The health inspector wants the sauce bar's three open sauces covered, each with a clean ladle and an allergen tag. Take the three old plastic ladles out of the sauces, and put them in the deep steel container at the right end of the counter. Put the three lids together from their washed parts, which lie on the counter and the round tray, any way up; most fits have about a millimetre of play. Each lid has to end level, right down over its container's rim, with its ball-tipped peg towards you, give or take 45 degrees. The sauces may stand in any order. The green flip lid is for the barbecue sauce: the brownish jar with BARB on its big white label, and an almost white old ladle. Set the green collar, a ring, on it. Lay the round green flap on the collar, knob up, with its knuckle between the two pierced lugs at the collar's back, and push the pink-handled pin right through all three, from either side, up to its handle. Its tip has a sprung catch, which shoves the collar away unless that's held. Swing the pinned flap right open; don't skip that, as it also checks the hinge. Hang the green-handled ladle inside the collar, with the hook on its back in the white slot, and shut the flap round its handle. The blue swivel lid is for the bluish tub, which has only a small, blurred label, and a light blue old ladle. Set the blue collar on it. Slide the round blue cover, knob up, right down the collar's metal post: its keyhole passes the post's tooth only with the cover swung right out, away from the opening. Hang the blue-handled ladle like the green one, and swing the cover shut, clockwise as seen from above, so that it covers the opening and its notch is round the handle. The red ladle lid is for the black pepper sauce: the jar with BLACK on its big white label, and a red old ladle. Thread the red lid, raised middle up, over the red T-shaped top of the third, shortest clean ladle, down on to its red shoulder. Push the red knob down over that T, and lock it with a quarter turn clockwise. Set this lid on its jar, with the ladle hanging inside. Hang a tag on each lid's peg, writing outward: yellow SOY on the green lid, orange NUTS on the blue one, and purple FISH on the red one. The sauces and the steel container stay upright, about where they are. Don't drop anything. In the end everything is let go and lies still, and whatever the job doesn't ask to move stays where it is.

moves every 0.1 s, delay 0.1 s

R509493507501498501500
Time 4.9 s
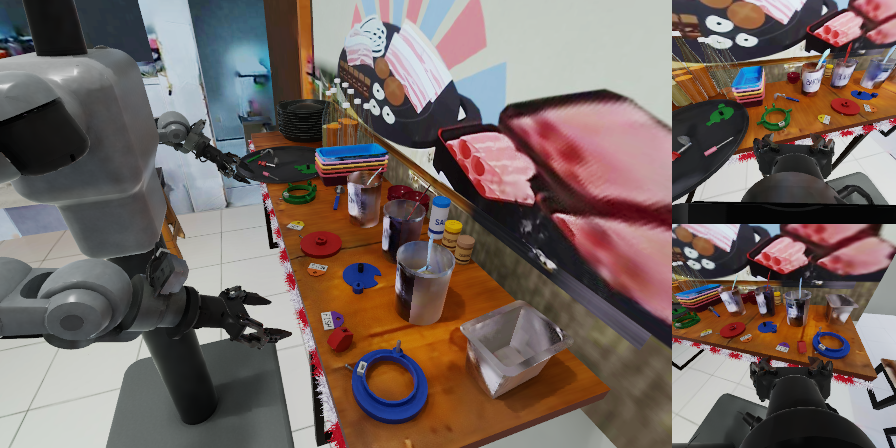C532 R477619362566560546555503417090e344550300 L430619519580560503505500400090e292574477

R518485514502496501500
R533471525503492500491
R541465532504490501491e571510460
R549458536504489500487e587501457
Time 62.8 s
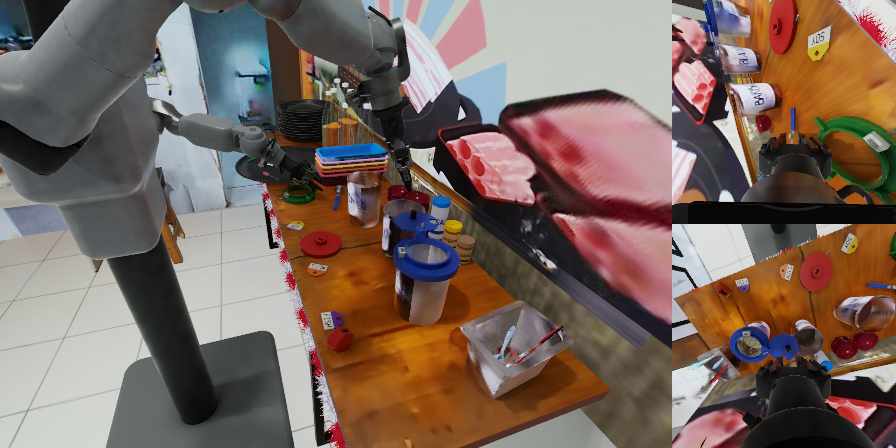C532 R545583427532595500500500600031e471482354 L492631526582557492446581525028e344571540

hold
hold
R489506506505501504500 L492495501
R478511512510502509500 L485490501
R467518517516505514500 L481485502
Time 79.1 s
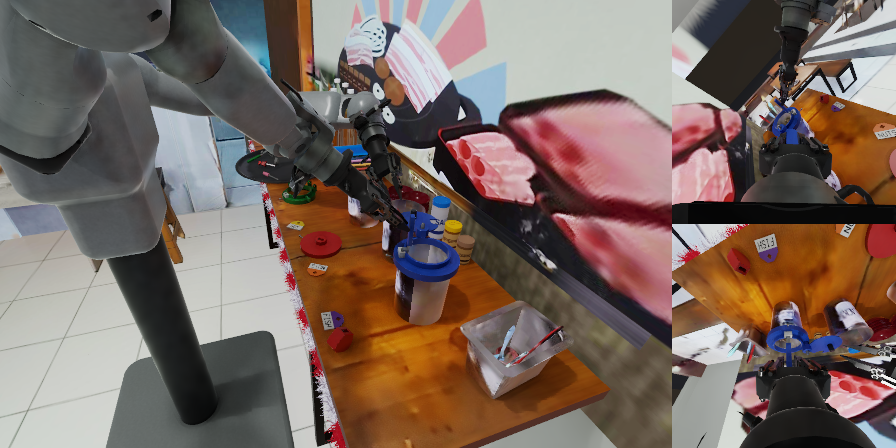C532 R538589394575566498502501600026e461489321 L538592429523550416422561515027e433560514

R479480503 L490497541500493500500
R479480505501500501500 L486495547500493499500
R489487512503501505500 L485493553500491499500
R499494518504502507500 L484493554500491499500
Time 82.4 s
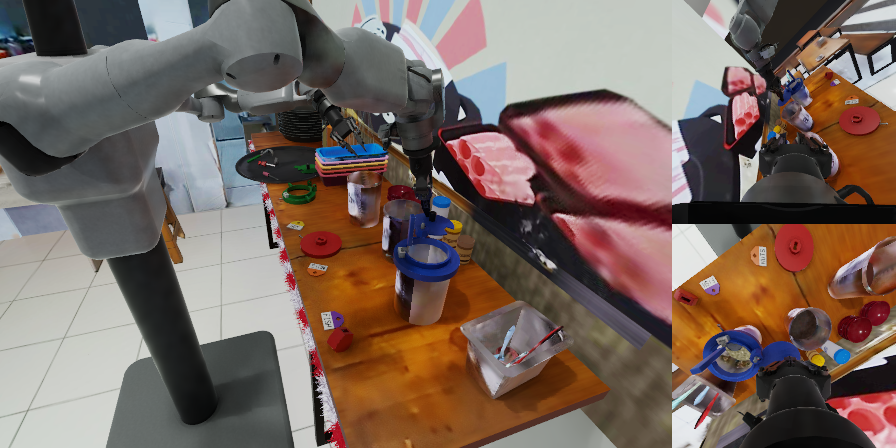C532 R561603425525597507524487596000e481503355 L522586491552549430423562486027e395562542

R520501483
R517501480
R515501477
R512500474
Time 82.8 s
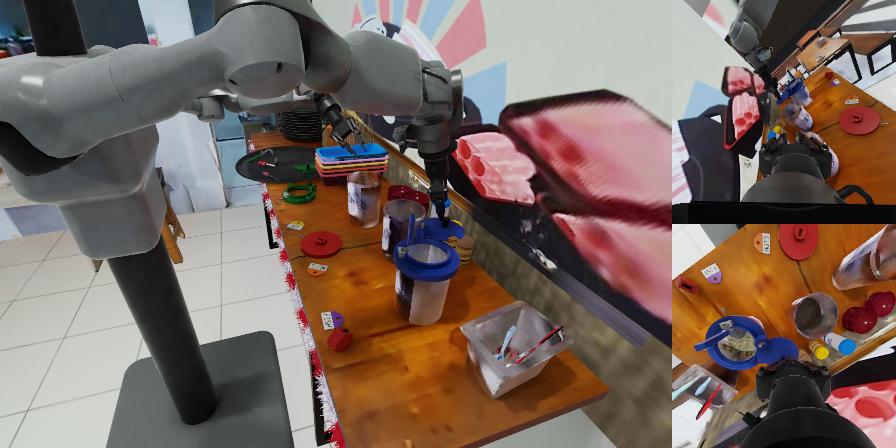C532 R566603420525597507524487596000e481505355 L522586491552549430423562486027e395562542

R510501473
R507500472
R505499472
R501498473
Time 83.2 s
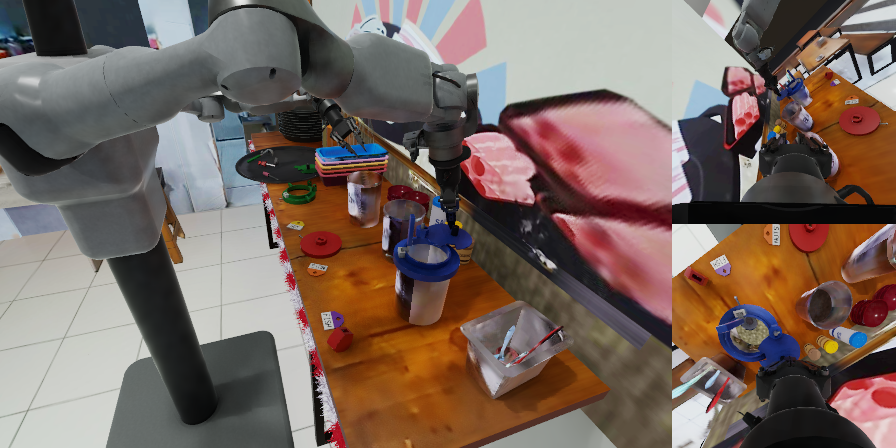C532 R570603410525597507524487596000e481505349 L522586491552549430423562486027e395562542

R497498473
R494498474
R491498474
R488499477
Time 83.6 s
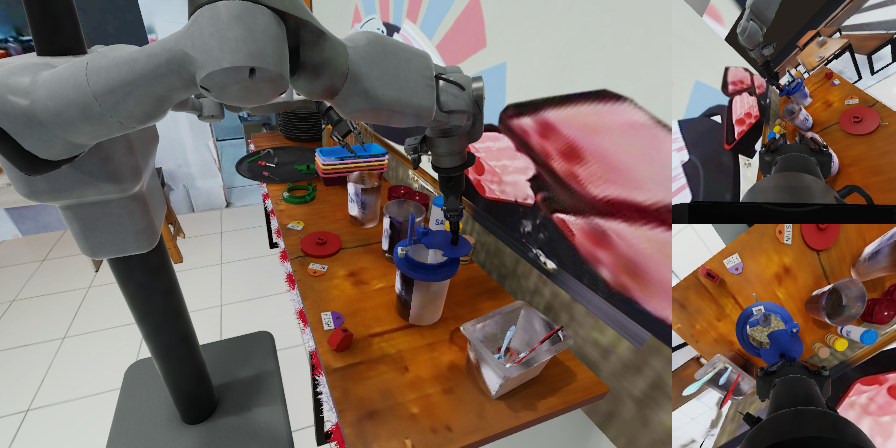C532 R567603401525597507524487596000e478504342 L522586491552549430423562486027e395562542

R486499479
R491499486
R492498489
R490499490
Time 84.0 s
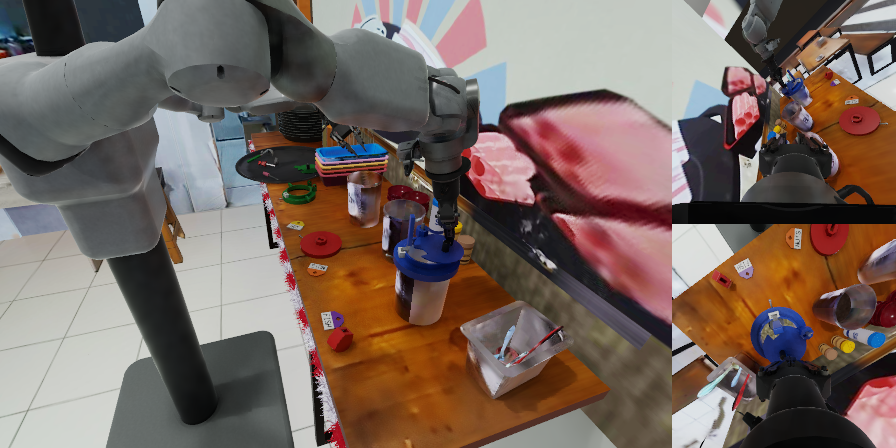C532 R563603396525597507525487596000e476502335 L522586491552549430423562486027e395562542

R492499492
R493499493
R493499493
R493500493
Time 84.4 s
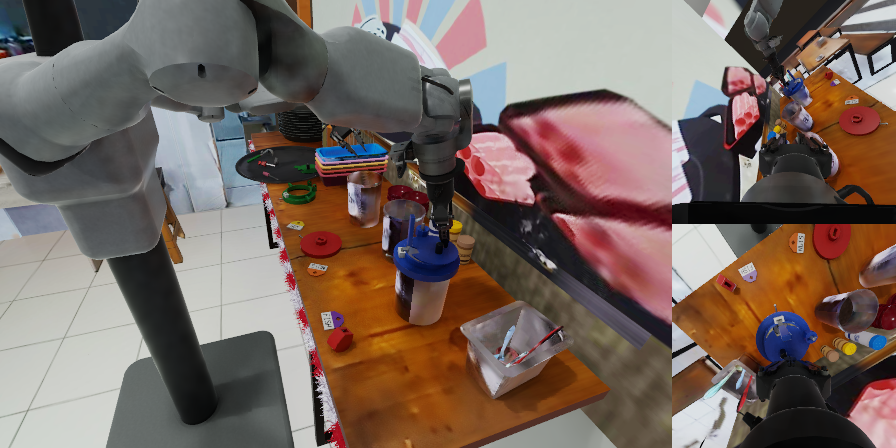C532 R560603393525597507525487596000e474502331 L522586491552549430423562486027e395562542

R495500494
R495499495
R495499495
R494500495
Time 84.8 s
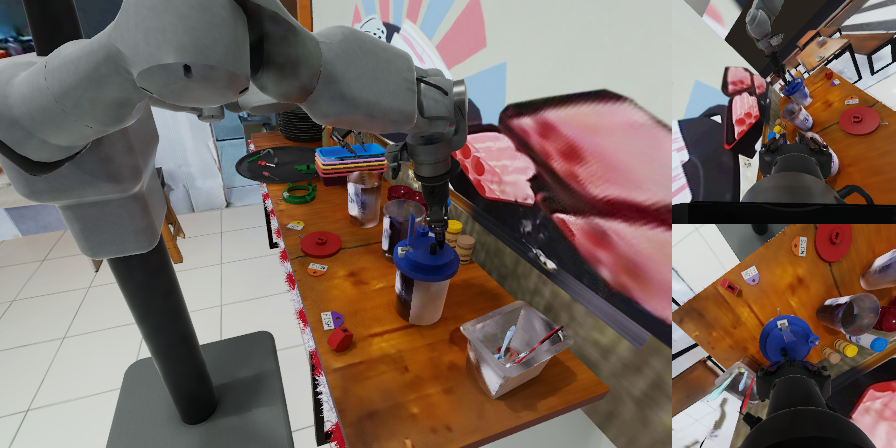C532 R558603393525597507525487596000e473501329 L522586491552549430423562486027e395562542

R494500495
R497500496
R500499497
R500499497
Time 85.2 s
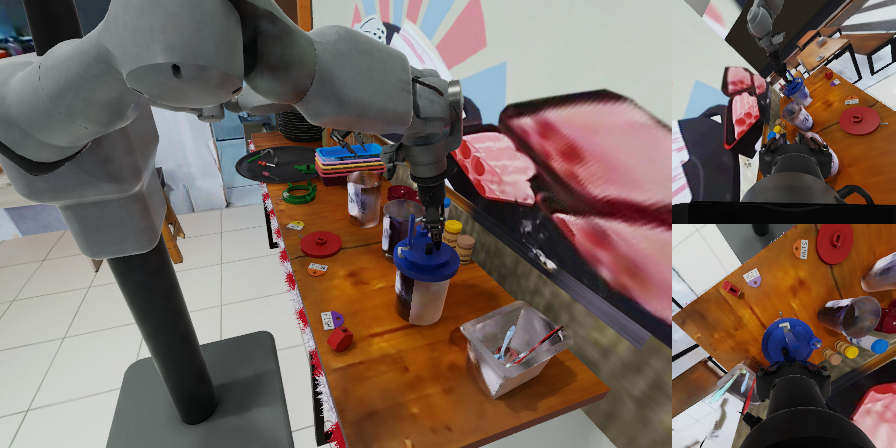C532 R556603392525597507525487596000e472501328 L522586491552549430423562486027e395562543

R500499497
R500500498
R500500498
R500500498
R500500498
R500500498
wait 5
R504498499 L487507509506502502500
R508495499 L475515518512503504500
R504484500 L464520528518504505500
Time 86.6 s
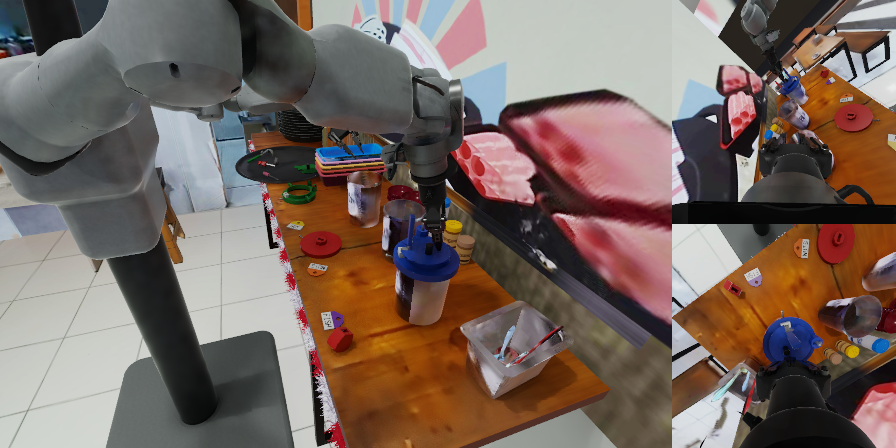C532 R557602390525597506525487596000e471500327 L517590495549557434421561493027e392560544

R497474501 L456525530522505506500
R496465503 L452526532524505506500
R496464502 L450527532524506507500
R496472502 L449527532524507507505
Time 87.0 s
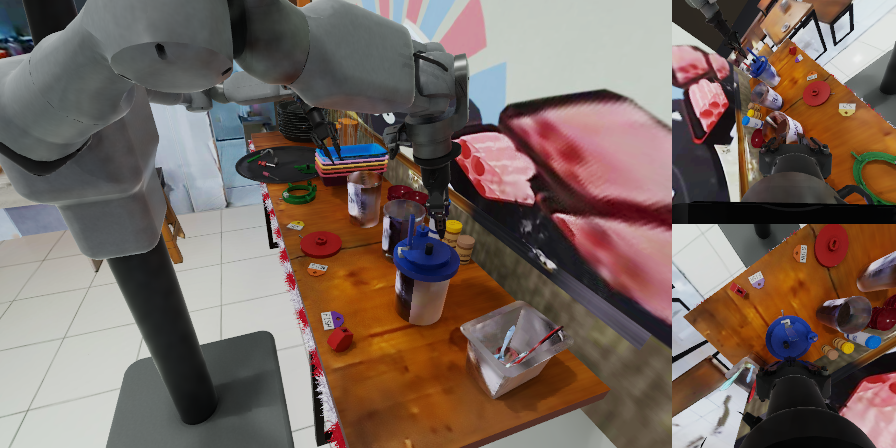C532 R555591390525597505525488596000e470497327 L498601509538580454416550518027e381554549

R497479502 L449527533524506507505
R498489502 L449528533524506507505
R500495502 L448529532524506507500
R500499502 L448529531524507508500
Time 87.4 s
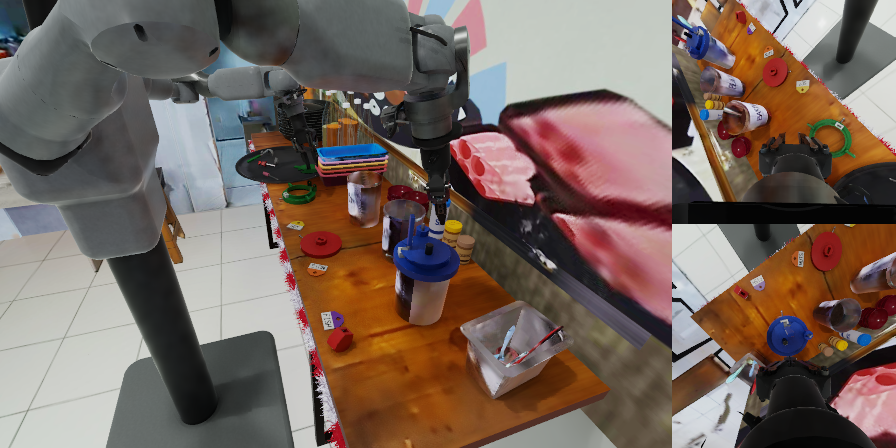C532 R555586390525597506525488596000e468495325 L478612525527595484414531540032e370548552

L447529531524507508500
L454526526521506507500
L460523521517504506500
L470517516513503504500
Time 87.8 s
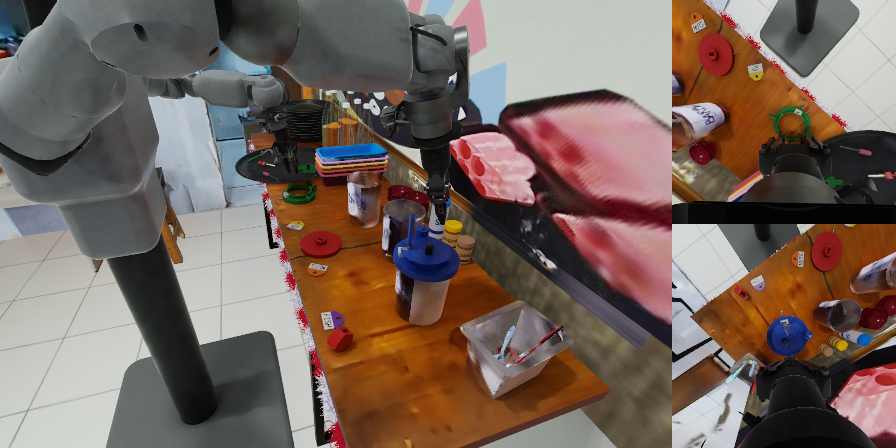C532 R555586390525597506525487596000e468495325 L459622538518597514415508552033e361545553

L476513512510503504500
L487507505505502502500
L495503500
hold
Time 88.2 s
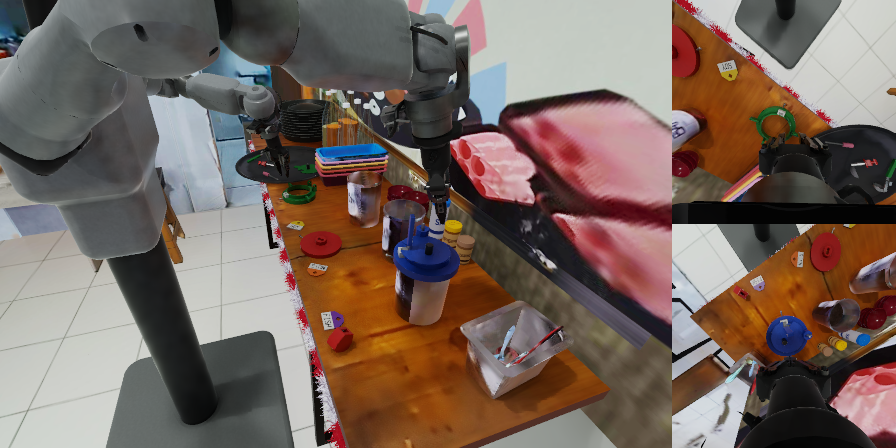C532 R555586390525597506525487596000e468495325 L453625541516596522417501555033e358544553

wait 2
L500512503500500501500
L500523505
L500531507499500502500
L500532508
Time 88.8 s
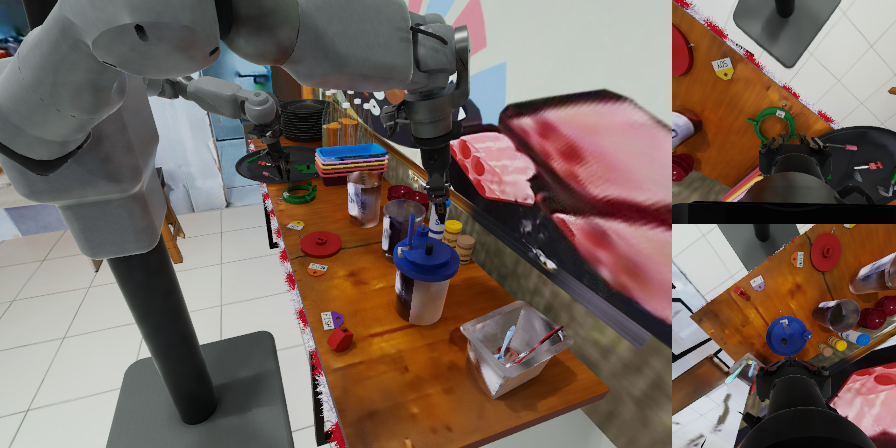C532 R555586390525597506525487596000e468495326 L454631542515596521417501555033e359545552

L501527507
L500521505
L501516504
L501514504
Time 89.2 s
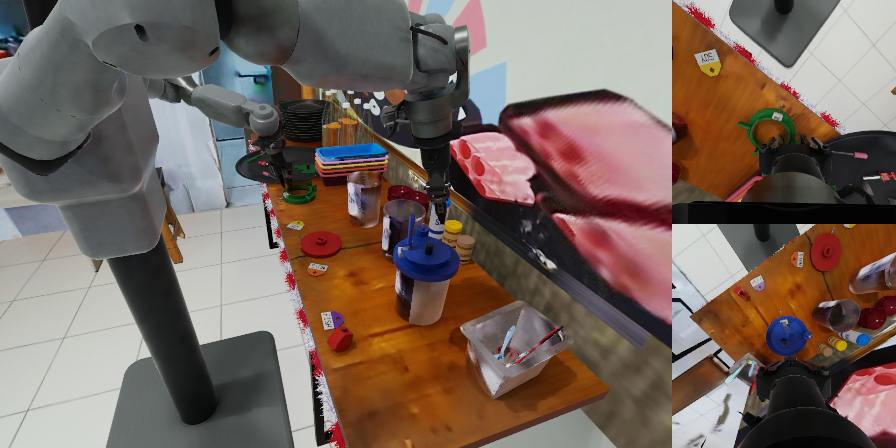C532 R555586390525597506525487596000e468495326 L455642544514597521417500555033e361548552

L500508502499500501467
L500503501500500501468
L500501500500499500479
L500501500500499500482
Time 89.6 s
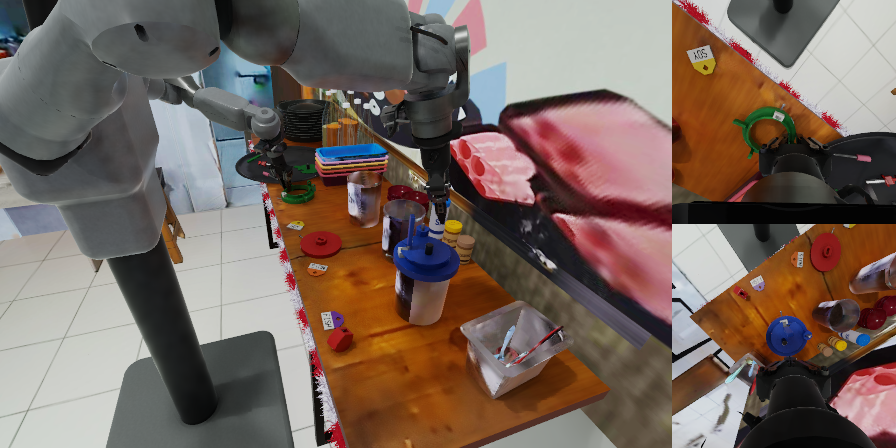C532 R555586390525597506525487596000e468495326 L455643545514597521417500555019e361549552

L500501500500500500482
L500501500500500500482
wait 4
L500489500
L499478500
L504463499499500499490
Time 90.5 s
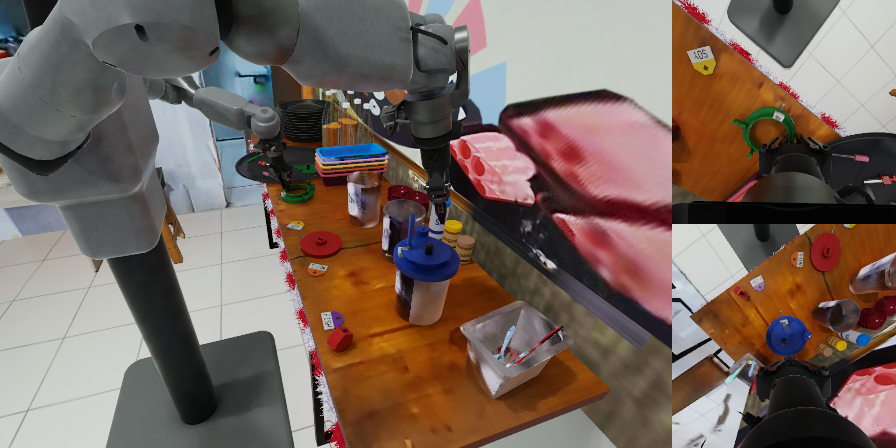C532 R555586390525597506525487596000e468495326 L454642545513597521416499555019e361548552

L507456497497501499490
L519450492492502498490
L528448488487502497490
L541449485488505495490
